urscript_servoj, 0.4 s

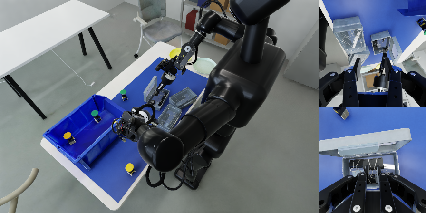R joints 102 7 -40 76 -3 -3 -28, 412 -12 97, 40 13 -91, 10 -99 -10, 20. L joints -99 79 41 -110 -51 -8 35, 290 239 214, 25 -61 -76, 97 9 24, 46. Camera -49 608 957, 35 -48 -80, -81 -59 0
servoj([1.7733, 0.1186, -0.6979, 1.3290, -0.0529, -0.0510, -0.4954]) # right
rq_move(197) # right
servoj([-1.7329, 1.3814, 0.7085, -1.9151, -0.8823, -0.1333, 0.6022]) # left
rq_move(123) # left

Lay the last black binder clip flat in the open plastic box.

servoj([1.7455, 0.1331, -0.7048, 1.2991, -0.0592, -0.0509, -0.4878]) # right
rq_move(234) # right
servoj([-1.7246, 1.3022, 0.6981, -1.8863, -0.9417, -0.1176, 0.5672]) # left
rq_move(121) # left
